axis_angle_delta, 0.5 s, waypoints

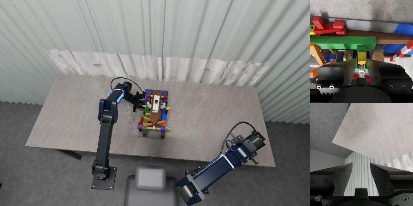R 147 -470 318, 32 -49 -81, 84 55 0, 37. L 465 77 100, -11 -71 -70, 99 -5 -11, 22. Camera -82 -27 1173, 47 2 -88, 4 -100 0

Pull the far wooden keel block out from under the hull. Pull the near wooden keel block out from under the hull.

right position: 15.9 2.1 1.9; rotation: 0.95 -0.29 -0.12 26.7; gripper: 3.8
left position: 0.8 3.0 2.4; rotation: 0.15 0.62 0.77 31.1; gripper: 4.0
